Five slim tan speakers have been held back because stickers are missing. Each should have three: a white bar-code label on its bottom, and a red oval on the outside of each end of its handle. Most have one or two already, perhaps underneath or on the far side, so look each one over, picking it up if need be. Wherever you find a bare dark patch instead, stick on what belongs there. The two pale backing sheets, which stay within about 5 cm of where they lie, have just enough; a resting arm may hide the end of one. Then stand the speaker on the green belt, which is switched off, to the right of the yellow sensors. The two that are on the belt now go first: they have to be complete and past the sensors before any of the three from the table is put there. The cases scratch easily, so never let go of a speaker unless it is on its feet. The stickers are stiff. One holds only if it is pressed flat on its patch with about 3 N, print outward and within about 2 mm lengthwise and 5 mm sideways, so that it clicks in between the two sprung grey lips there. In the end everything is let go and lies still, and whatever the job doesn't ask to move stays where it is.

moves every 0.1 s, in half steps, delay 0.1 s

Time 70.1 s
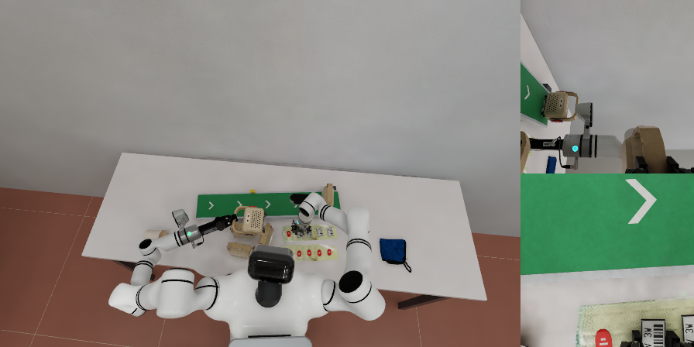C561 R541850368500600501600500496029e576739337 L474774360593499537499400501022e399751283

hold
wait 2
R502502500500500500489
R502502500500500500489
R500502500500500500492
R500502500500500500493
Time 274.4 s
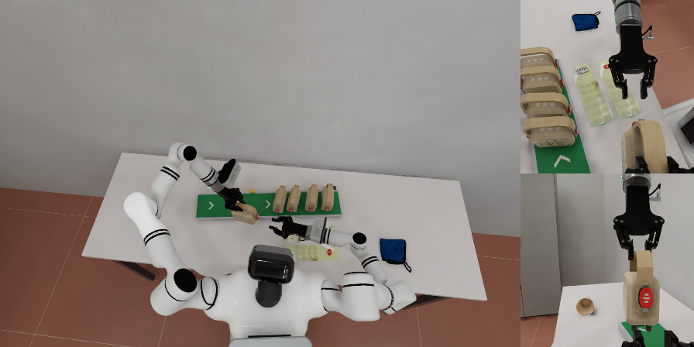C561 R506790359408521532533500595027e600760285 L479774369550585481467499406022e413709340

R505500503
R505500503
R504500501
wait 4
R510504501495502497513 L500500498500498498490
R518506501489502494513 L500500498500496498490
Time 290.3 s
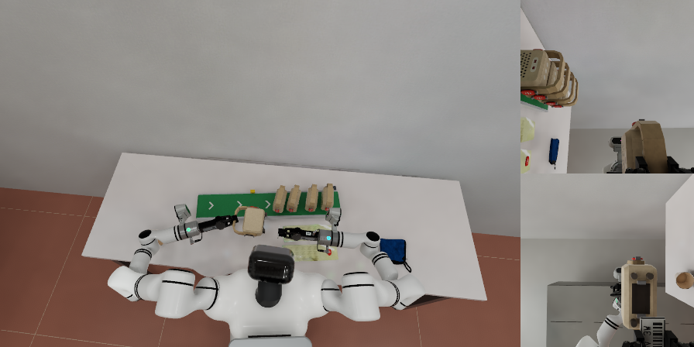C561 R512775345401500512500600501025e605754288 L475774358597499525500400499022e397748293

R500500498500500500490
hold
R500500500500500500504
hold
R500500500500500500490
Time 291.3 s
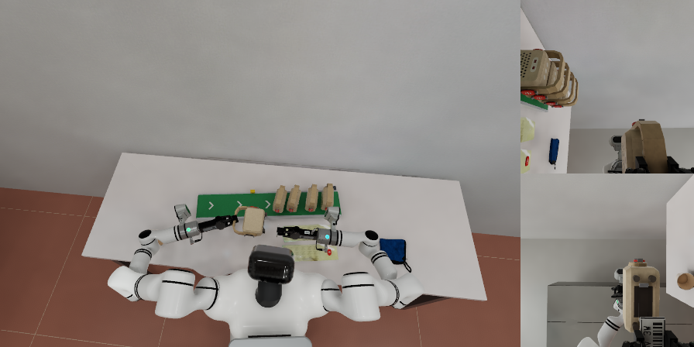C561 R511774346401500511500600501025e605755289 L475774358597499525500400500022e397748293

R492500513500500500504
R492500513
R490500514500500500490
R492500511
R490500512500500500504
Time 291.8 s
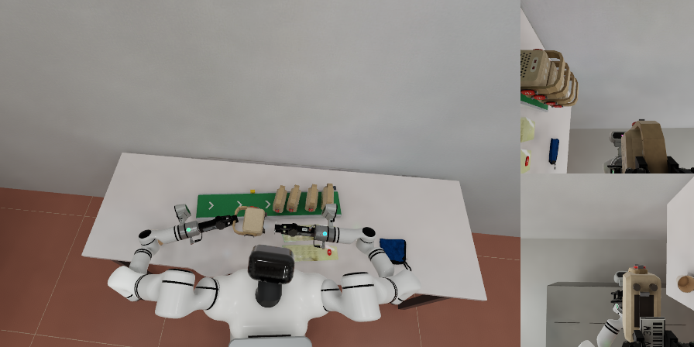C561 R509774349401500511500600501025e604755292 L475774358597499525500400500022e397748293

R490500512
R489500510500500500490
R489500510
R490502512500500500504
R489500510
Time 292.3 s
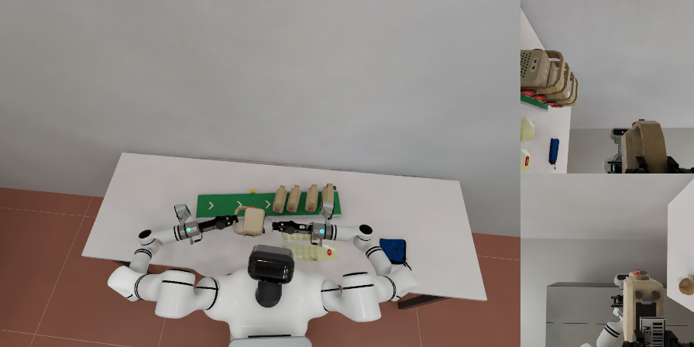C561 R507774351401500511500600501025e603756294 L475774358597499525500400500022e397748293

R489500508500500500490
R487500506
R487500506500500500504
R486500504
R488500502500500500490
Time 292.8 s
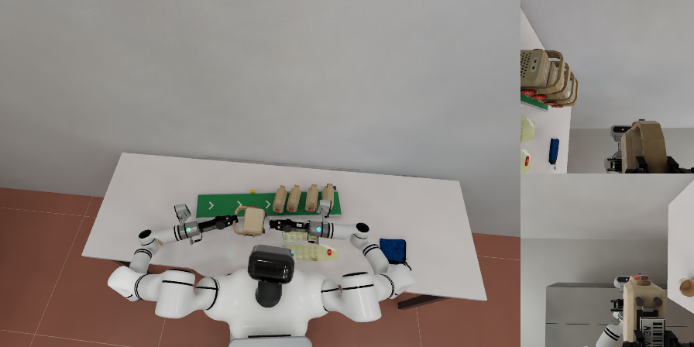C561 R504774353401500511501600501025e601757296 L475774358597499525500400500022e397748293

R488498500
R490498501500500500504
R490498501
R492500501500500500490
R492498501
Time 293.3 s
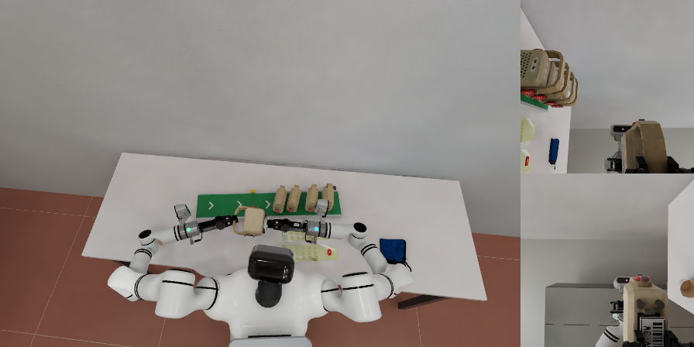C561 R502775353401501511501600501025e601757296 L475774358597499525500400500022e397748293

R494498501500500500504
R494498499
R492500499500500500490
R492500501
R494500501500500500504
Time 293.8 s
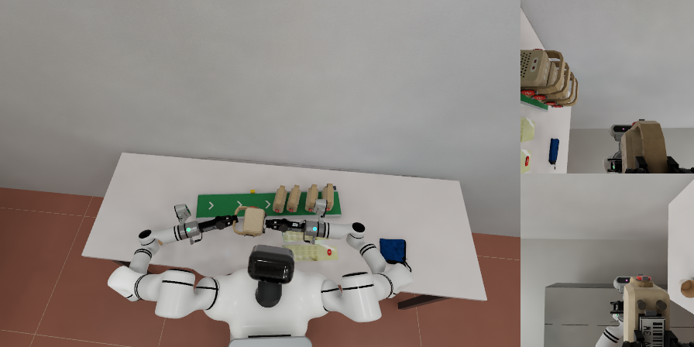C561 R500775353401501511501600501025e600757296 L475774358597499525500400500022e397748293

R494498501
R494498501500500500490
R492498501
R492498501500498502504
R492498499
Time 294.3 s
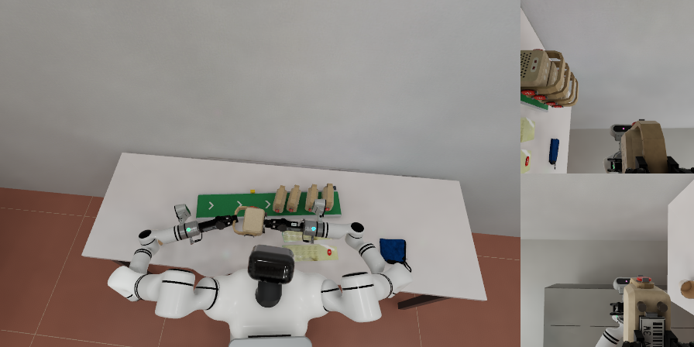C561 R499775353401501511501600501025e600758297 L475774359597500525500400500022e397748293

R494498499500500500490
R494498499
R500500500500500500504
hold
R500500500500500500490
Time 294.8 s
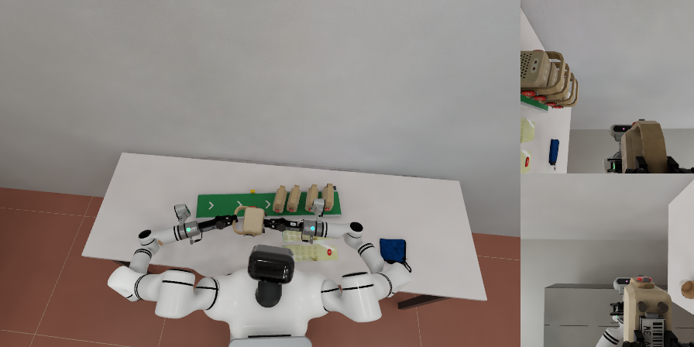C561 R499775353401501511501600501025e599758297 L475774359597500525500400500022e397748293

hold
R498498500500500500504
R496498501
R498500500500500500490
hold
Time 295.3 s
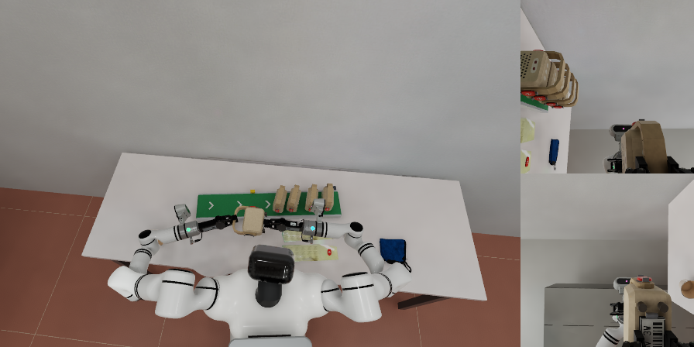C561 R499775354401501511501600501025e599758297 L475774359597500525500400500022e397748293

R498500500500500500504
hold
R498500500500500500490
hold
R498500500500500500514
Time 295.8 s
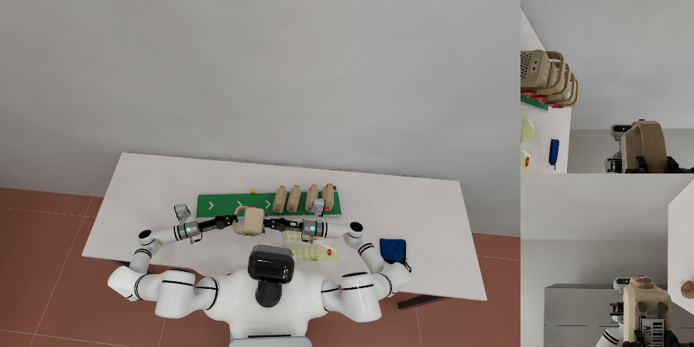C561 R499775354401501511501600501025e599758297 L475774359597500526500400500022e397748293

R498500500500500500511
R498498500500500500508
hold
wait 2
R508498497
R518498495
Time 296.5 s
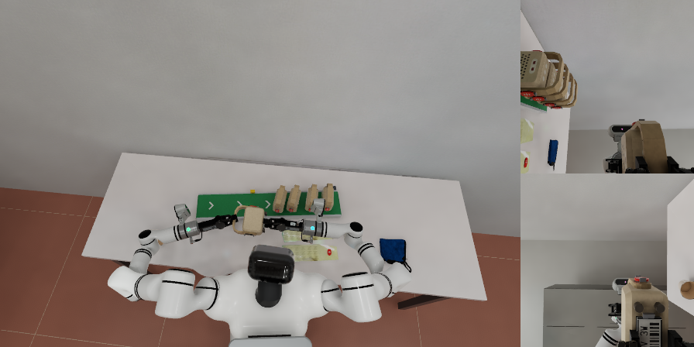C561 R499775354401501511501600501034e600758297 L475774359597499526499400499022e397748293

R536498485
R548500481 L496500503
R540500482 L497500505
R530498482 L497500505
R523498480
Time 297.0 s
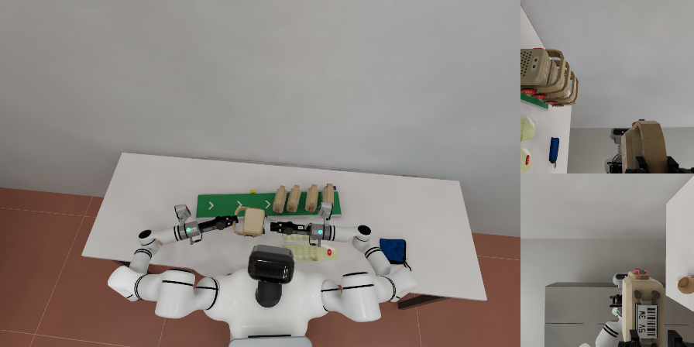C561 R506775350401501511501600501035e603756293 L475774358597500525500400500022e397748293

R521498481
R518498485
R516498488
R513498492
R513498492
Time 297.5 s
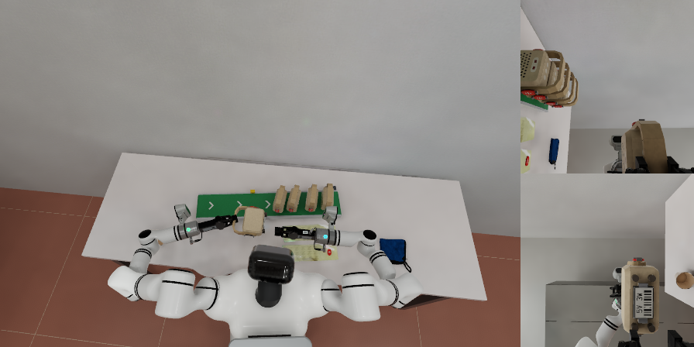C561 R510775345401501511501600501035e605755288 L475774359597499525500400500022e397748293

R513498490
R514498488
R509498495
R506498499
R504498501
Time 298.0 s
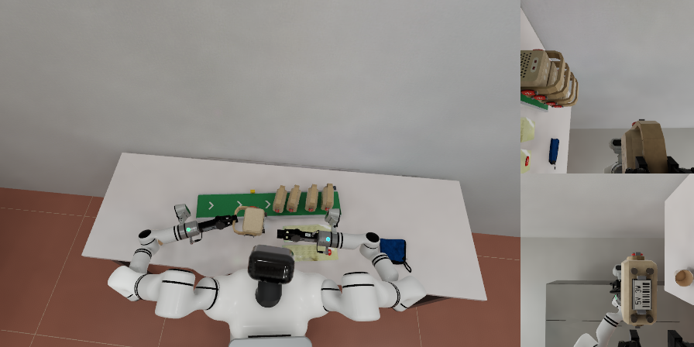C561 R512775343401501511501600501035e606754287 L475774359597499525500400500022e397748293

R504498501
R504498501
R504498501
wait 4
R508506499499500494500 L500500500
R516514498501500490500 L500500500
R532528497499500478500 L502500502495500505490
